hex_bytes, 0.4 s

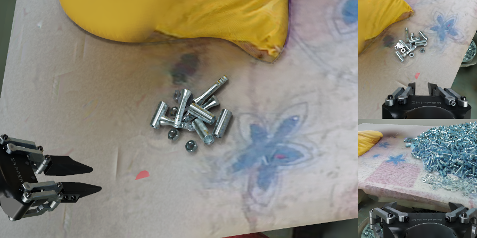R 106 600 183, -19 58 79, 98 3 21, 103. L -523 635 369, 28 92 26, 41 13 -90, 26. Camera 710, -47 74 48, 84 54 0

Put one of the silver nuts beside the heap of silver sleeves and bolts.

8008008008008008000008D160D90F6AA61CABAC0B
